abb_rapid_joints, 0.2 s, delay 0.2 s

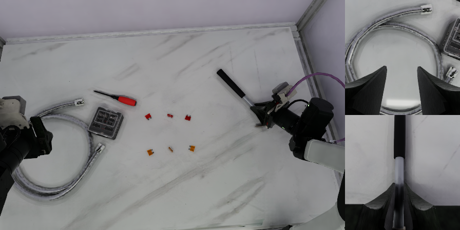R joints -19 110 41 37 -49 -23, 422 -324 22, 77 54 -34, 56 -83 -2, 14. L joints 5 72 48 -18 4 3, 344 328 129, 75 0 -66, 1 -100 1, 49. Camera 142 -10 763, 34 -4 -94, -8 -100 1
T_ROB_R: MoveAbsJ [-19.1,109.6,41.3,36.9,-48.9,-23.5], vmax, fine, tool0;
T_ROB_R: g_MoveTo 13.9;
T_ROB_L: MoveAbsJ [4.8,71.7,47.9,-17.7,3.7,2.8], vmax, fine, tool0;
T_ROB_L: g_MoveTo 48.8;

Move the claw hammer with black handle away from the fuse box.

T_ROB_R: MoveAbsJ [-19.1,109.7,41.6,36.4,-49.5,-23.9], vmax, fine, tool0;
T_ROB_R: g_MoveTo 30.5;
T_ROB_L: g_MoveTo 49.7;
